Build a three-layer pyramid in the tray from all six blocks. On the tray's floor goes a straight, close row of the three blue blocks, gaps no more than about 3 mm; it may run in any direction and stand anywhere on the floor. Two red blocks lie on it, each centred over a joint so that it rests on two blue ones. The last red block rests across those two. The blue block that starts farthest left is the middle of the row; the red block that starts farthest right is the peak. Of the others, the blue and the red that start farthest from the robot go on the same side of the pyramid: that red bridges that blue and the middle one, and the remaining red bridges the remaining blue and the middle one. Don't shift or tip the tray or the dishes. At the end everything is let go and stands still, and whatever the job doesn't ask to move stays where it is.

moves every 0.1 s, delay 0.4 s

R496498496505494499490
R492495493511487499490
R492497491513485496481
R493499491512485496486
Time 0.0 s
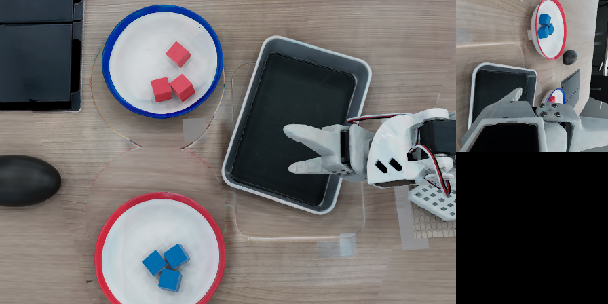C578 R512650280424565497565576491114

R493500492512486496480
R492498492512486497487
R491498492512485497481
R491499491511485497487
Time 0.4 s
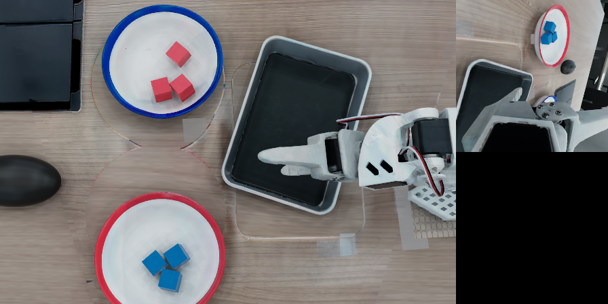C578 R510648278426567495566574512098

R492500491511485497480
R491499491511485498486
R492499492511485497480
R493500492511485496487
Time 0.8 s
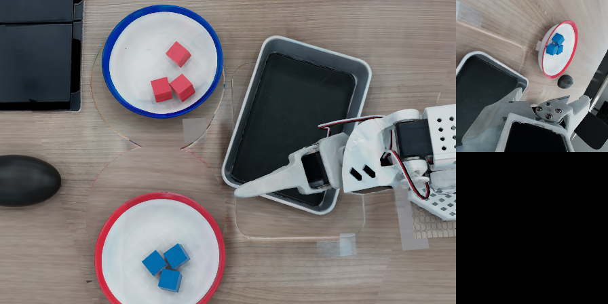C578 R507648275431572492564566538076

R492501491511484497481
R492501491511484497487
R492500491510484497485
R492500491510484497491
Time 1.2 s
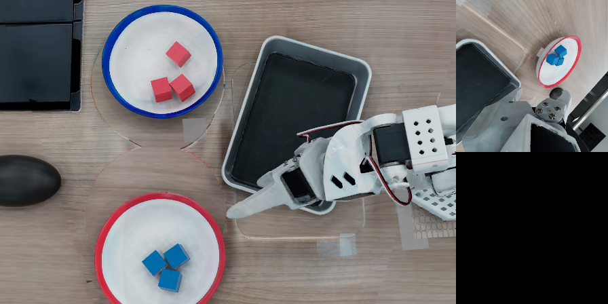C578 R503648272435575490556556561053

R492501491510484497494
R492501491510484497500
R493501491510484497500
R492501492510484498500
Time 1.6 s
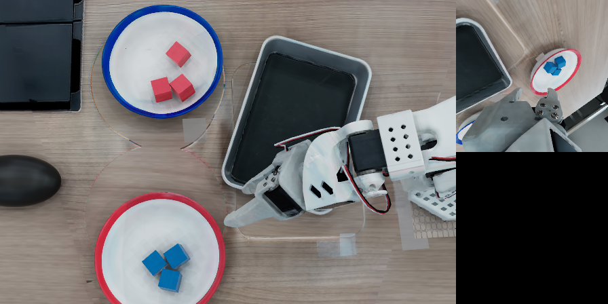C578 R500648269440579489542543580034

R492501491510484498500
R493502491509484497500
R493502491509483497500
R492501491509483497500
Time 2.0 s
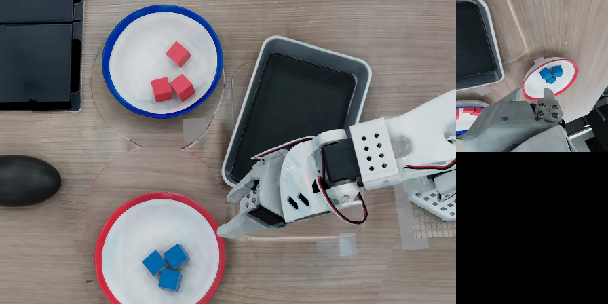C578 R497648266446583488523529593030

R492501491509483498500
R492502491508483498500
R492503491508483497500
R492503492508483497500
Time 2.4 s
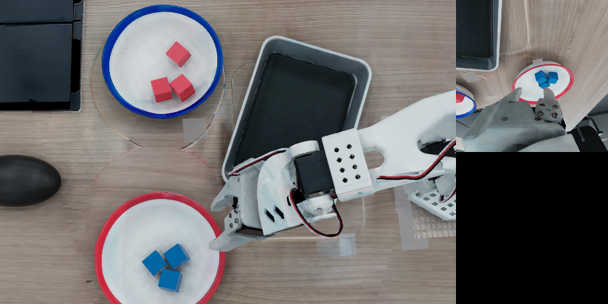C578 R494648263451587488502515599030

R492504492508483497500
R492504491508483497500
R493507492508483497500
R494507494507484498500
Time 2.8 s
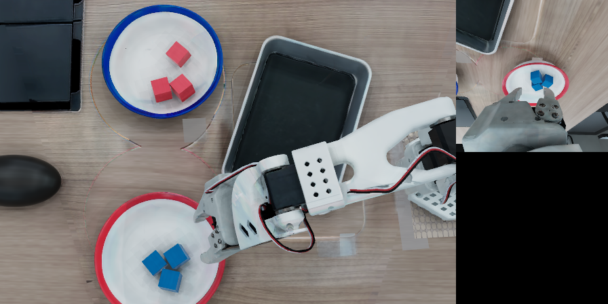C578 R491649260457590488478502598030

R497506496504490498500
R498505496502495499500
R498506497501496499500
R497507497501497499500
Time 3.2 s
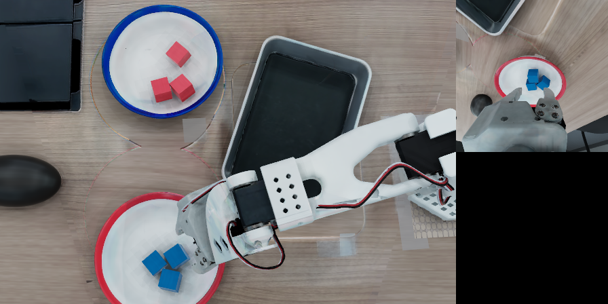C578 R487651258463592489456492589030

R497507498501497500500
R498505498
R499502498
R498500498
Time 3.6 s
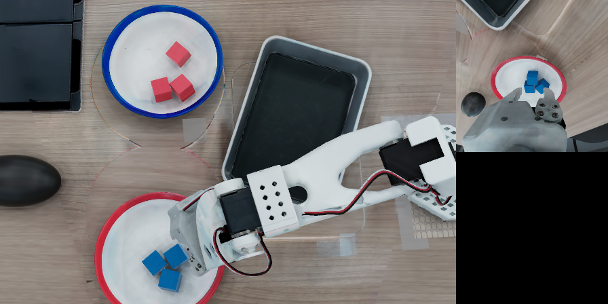C578 R486653257465593490450490586030

R498500498
R498499498
R499499498
hold
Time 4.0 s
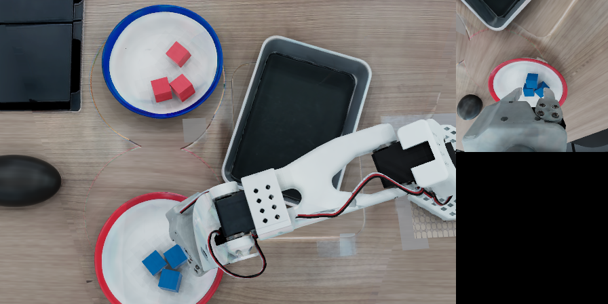C578 R486655257467594491448490585030

hold
hold
R498507499501500499500
R497514499501499498500
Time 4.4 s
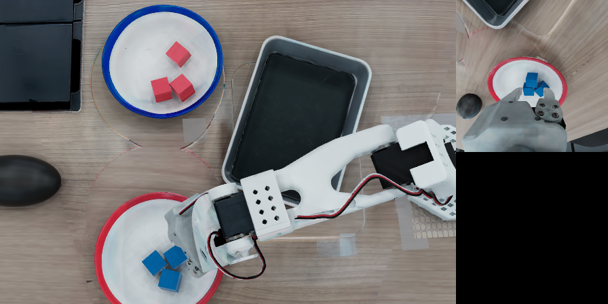C578 R486655256467594490447490584030

R496520503502501496500
R494519507501503496500
R497514505501503497500
R501508501501501497500
R501502500500500498478
R500501502500501499478
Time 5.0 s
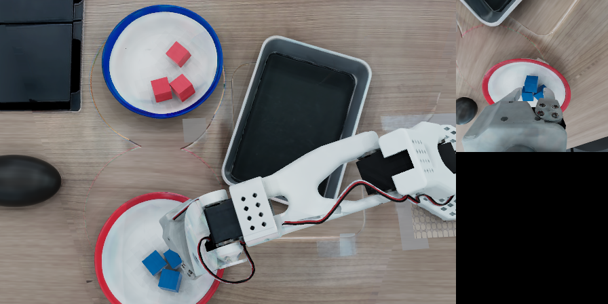C578 R485660256469595491446490584030

R500501502500501499486
R501501502500501499490
R501501502500501499490
R501500502500501499490
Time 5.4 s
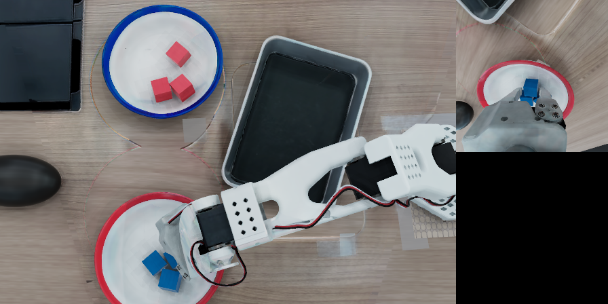C578 R484662255470595492446490584021

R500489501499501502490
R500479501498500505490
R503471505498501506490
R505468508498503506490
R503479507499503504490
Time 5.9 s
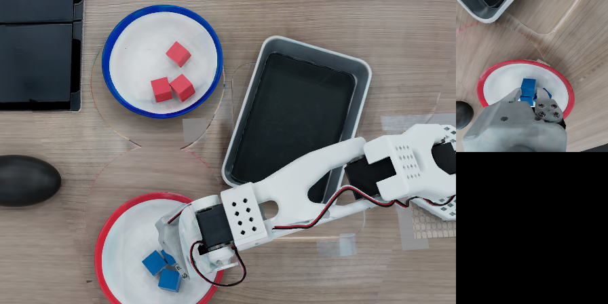C578 R484662255470595492446490584019

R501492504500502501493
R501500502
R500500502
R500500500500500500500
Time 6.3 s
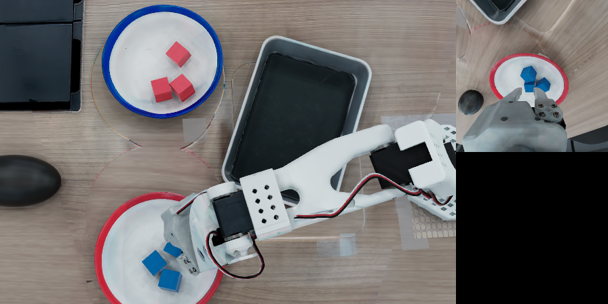C578 R485653257464593490448489585012

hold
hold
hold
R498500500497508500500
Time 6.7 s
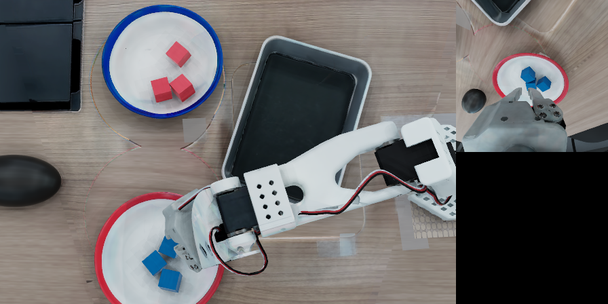C578 R485652257464593490448489585007

R497500501494516500500
R498500501493517499506
R499500501494517499506
R500500501494516498507
R499500502494516499500
R499499502494517499506
R499499502494517499500
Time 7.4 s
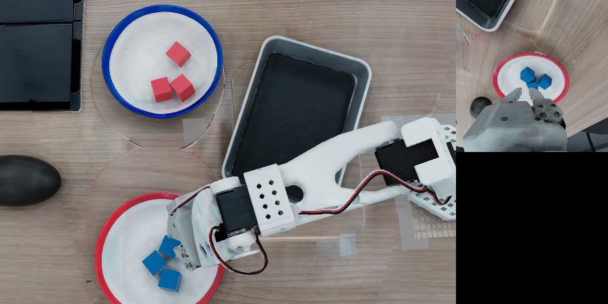C578 R485652257464593490465496593010

R499499501494516499506
R500500501494516499500
R499500502494517499506
R499499502494517499500
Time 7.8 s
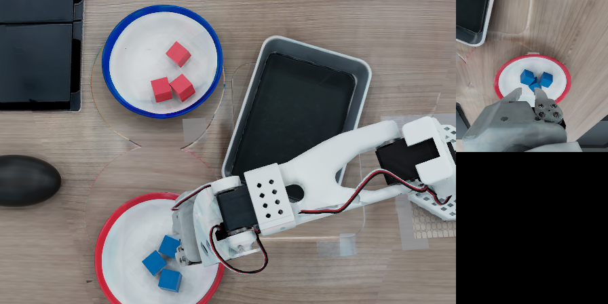C578 R485652257465593491488505599017

R499498501494516499506
R499499501494516499500
R499500502494517499506
R500500502494517499500
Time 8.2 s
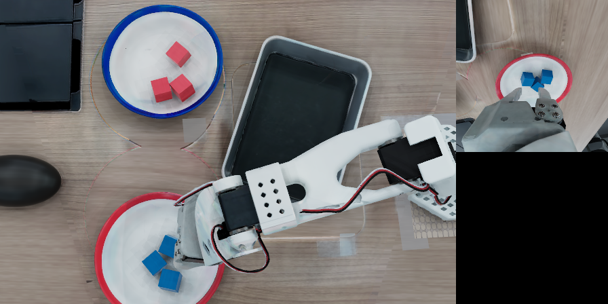C578 R485652258466594491511514598023

R499499502494517499505
R498498501494516500500
R500499498494515499500
R501499495494514499500
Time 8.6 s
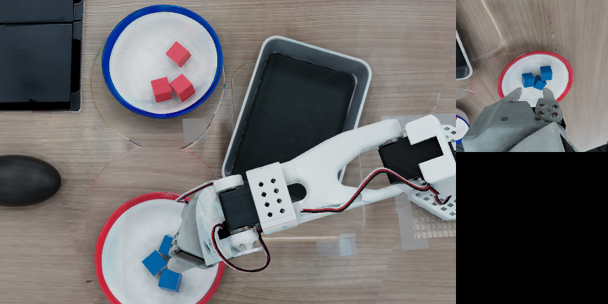C578 R485653258466594491535521591030

R501499496494514499500
R500500498494515499500
R500499499494516499500
R500499500494516499500
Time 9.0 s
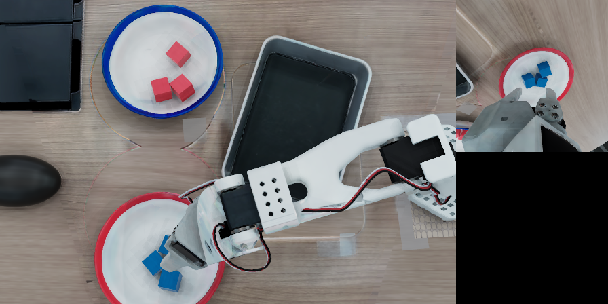C578 R485653258467594491556527578033

R500499499494516499500
R499499499494516499500
R501503500495516497500
R503506500495516496500
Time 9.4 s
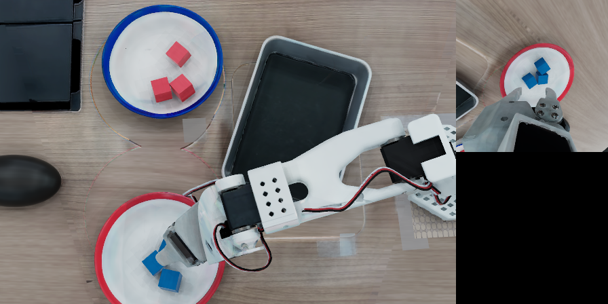C578 R485653259467594491574531560033

R501502499495515497500
R499498498494515499500
R498498498494515500500
R499499498494515499500
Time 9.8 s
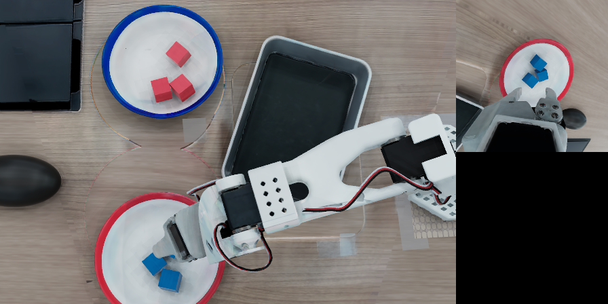C578 R484653260467594491587534537033

R499499497494516499500
R500501497494517498500
R500502497494517498500
R500501498494516498500
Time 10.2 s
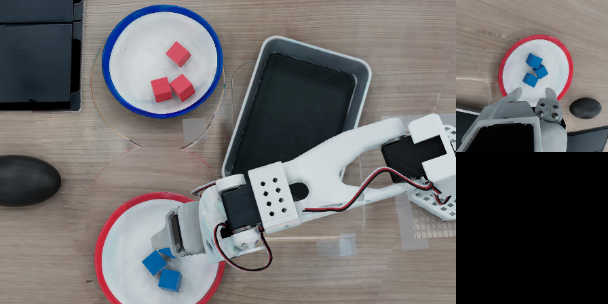C578 R484653260467594491593534513033

R501502498494516497500
R501502497494517497500
R499504497496512498500
R498506496498506499500
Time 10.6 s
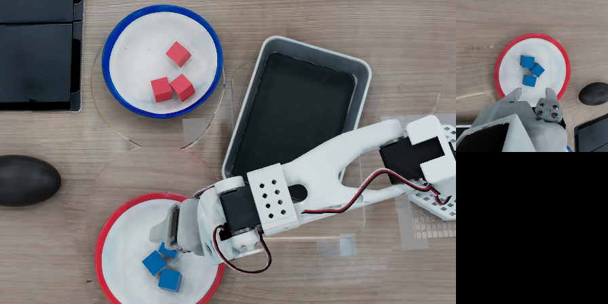C578 R484653260467594491594532485033

R498508497498505499500
R497506497498505500500
R498503497
R499501497
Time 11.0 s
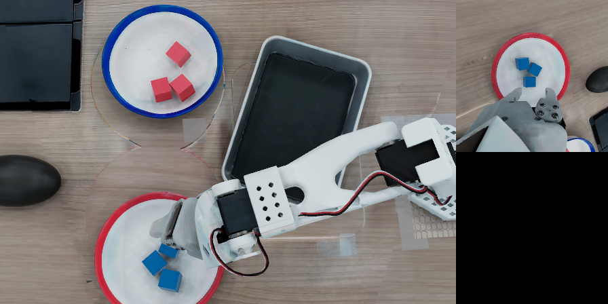C578 R484654260468594491589527464033

R499500497
R499500497
R499500497
R499500497
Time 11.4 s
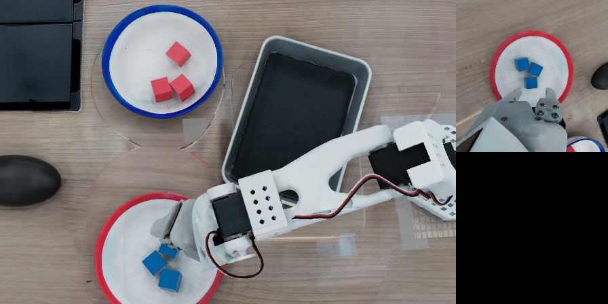C578 R483656260469595491588525459033

R499500498
hold
hold
hold
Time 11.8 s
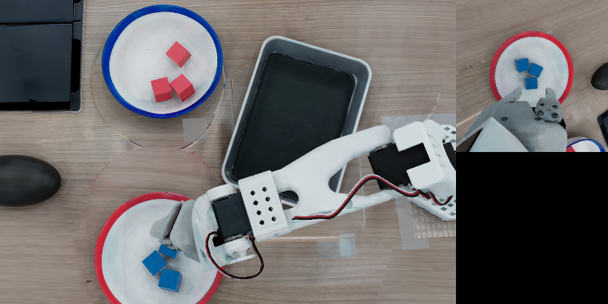C578 R483656260469595491588525459033

hold
R497506504500502499500
R494512509500505498500
R495515506501504497500
R496516501501501497500
R498512501
R499507502
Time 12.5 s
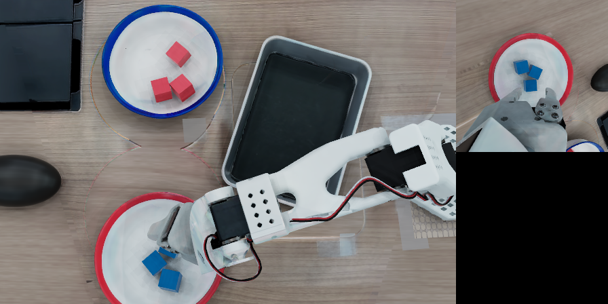C578 R483657259469595491587525458033

R499502502500500500475
R499501502500500500475
R500500502500501500483
R500500502500500500488
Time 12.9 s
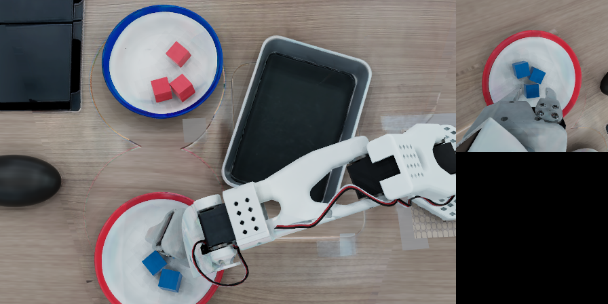C578 R481662259472596492588523458033

R500500502500500500488
R500500501500501500488
R501489497499499502490
R504478493499497503490
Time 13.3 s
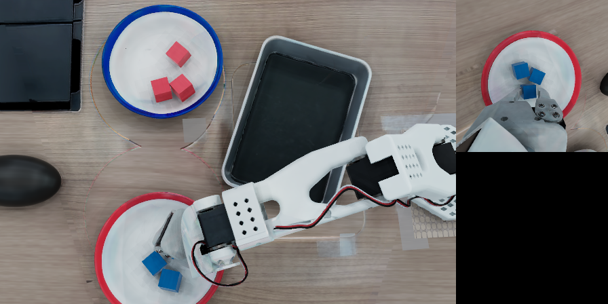C578 R481662259471595492588523458021

R506472501499500504490
R507469510498503504490
R505480509499503502490
R502492503
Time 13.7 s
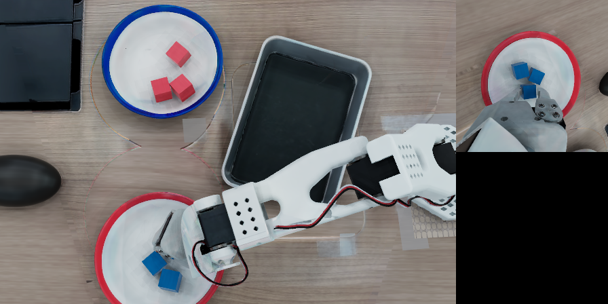C578 R481660259470595492587524458021

R502501502
R502501501
R502501502
R502501502
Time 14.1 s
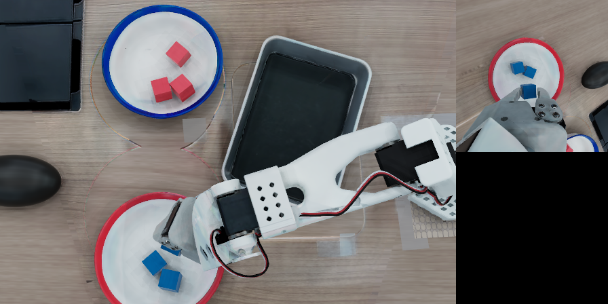C578 R482651260464593490585528456021

R502500501
hold
hold
hold
hold
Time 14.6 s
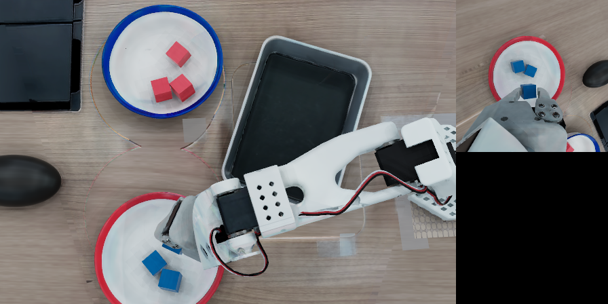C578 R483651260465593490586528456021

R507497508503494501490
R514493516505489503490
R519493522506489504490
R521495523506490503490
R522500525506491502490
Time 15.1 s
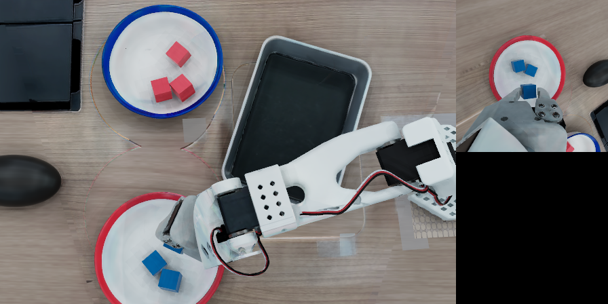C578 R484652261466594491586527457021

R522502526506491502490
R515502519504495502490
R514504518504496502490
R517507520505494501490
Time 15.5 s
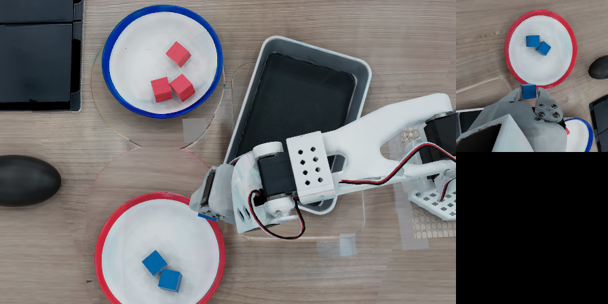C578 R493651270467594494592530474021

R516507519505496501490
R511508515504496502490
R509509511504496501490
R507509509503497500490
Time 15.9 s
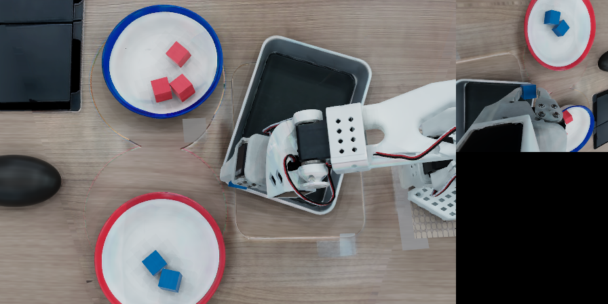C578 R501653278468595497594531485021

R505507507503497501490
R502507504
R500506502501499500490
R500507500
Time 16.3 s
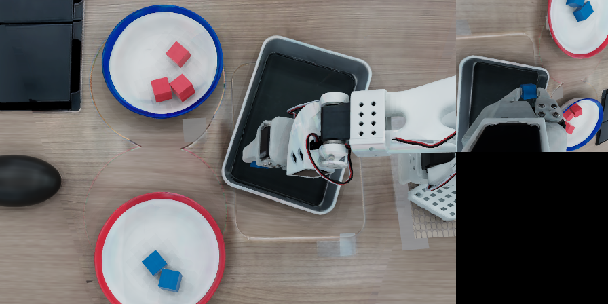C578 R506657283468595501595531492021

R500508500
R501509500501499498490
R501508500
R500505500
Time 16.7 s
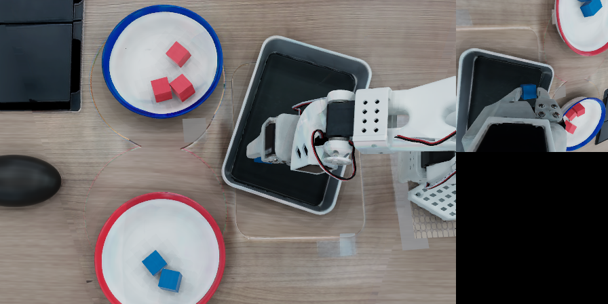C578 R506659285467594502594534495021

R500503500
hold
hold
R500501500500499500514
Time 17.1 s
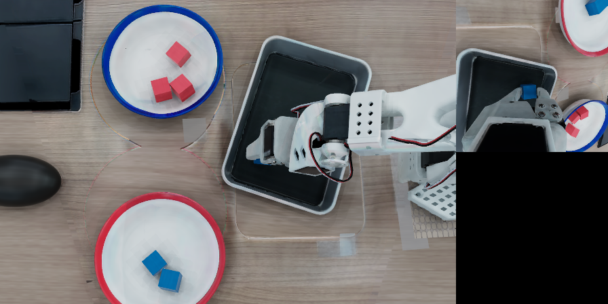C578 R507661285468595502594533495021

R500501500500499500511
R500501500500499500508
hold
hold
